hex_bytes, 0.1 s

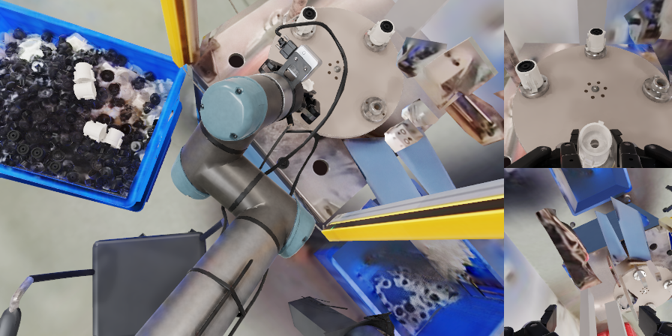R 648 284 81, -15 88 45, -97 -3 -26, 88. L 173 638 300, 50 74 45, 67 0 -74, 38. Camera 821, 11 97 21, 99 -11 0

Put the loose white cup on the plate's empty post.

8008008008008008000007F480280C800800800FEB
